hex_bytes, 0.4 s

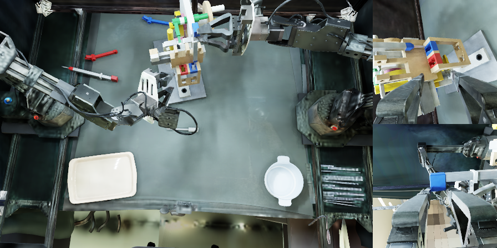R 30 576 377, -100 0 2, 0 100 0, 21. L -49 746 334, 60 50 63, -13 83 -54, 39. Camera 972, -1 96 27, 100 1 0

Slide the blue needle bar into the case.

8188A07FB831819813FFF800800800800800800699
